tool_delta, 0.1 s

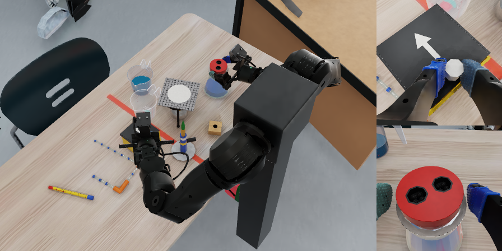R 115 1082 983, -76 34 55, 59 0 81, 77. L -127 1117 718, -7 65 75, 99 -1 10, 16. Camera 1206, 1 83 56, 100 -1 0

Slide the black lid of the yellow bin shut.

R500500500500500500501 L540472516515507490484
